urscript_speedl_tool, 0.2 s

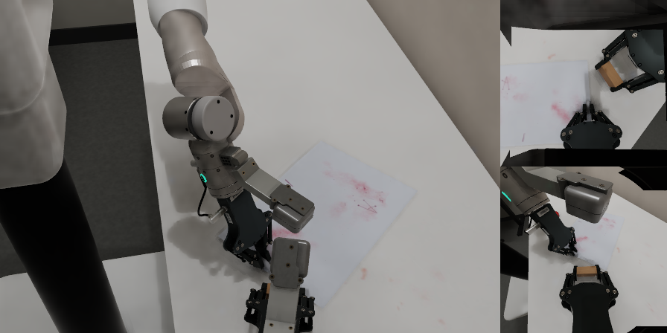R 48 682 419, 13 51 85, 99 0 -15, 44. L 20 712 497, 33 90 -27, -63 0 -78, 9. Camera 724, 0 71 70, 100 0 0

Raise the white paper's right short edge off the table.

speedl(in_tool([0.000, 0.000, 0.000, 0.00, 0.00, 0.00]), a=5) # right
rq_move(255) # right
speedl(in_tool([0.018, -0.009, -0.052, -0.03, -0.01, -0.01]), a=5) # left
rq_move(255) # left
